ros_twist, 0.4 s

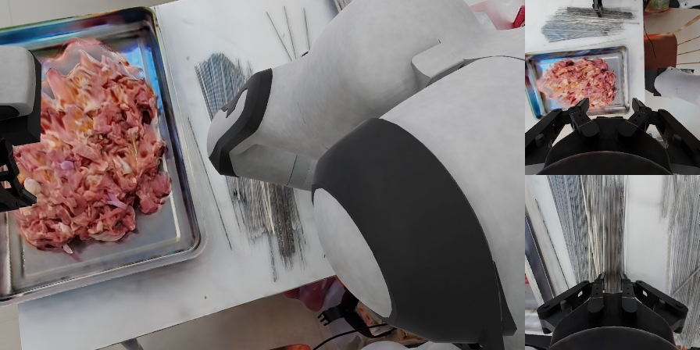R 396 -105 27, 0 16 -99, 0 -99 -16, 26. L 329 231 312, 0 -2 -100, -100 -3 0, 85. Camera 59 -33 845, 38 -5 -92, -13 -99 -1

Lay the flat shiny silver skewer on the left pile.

right_twist: {linear: {x: 0.001, y: -0.001, z: -0.001}, angular: {x: 0.00, y: 0.00, z: 0.00}}
right_gripper: {position: 0.000}
left_twist: {linear: {x: 0.000, y: 0.000, z: 0.000}, angular: {x: 0.00, y: 0.00, z: 0.00}}
left_gripper: {position: 0.085}
